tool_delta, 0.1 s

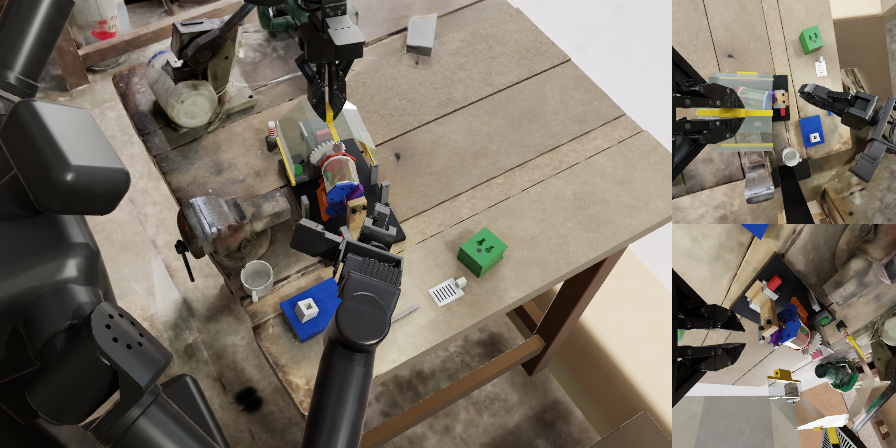R 80 1057 707, 13 56 82, 32 -81 50, 16. L -11 922 837, 1 97 -24, -95 -6 -30, 12. Camera 1211, 0 84 55, 100 0 0

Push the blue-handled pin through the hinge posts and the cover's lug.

R500500500500500500501 L505486515505497496488
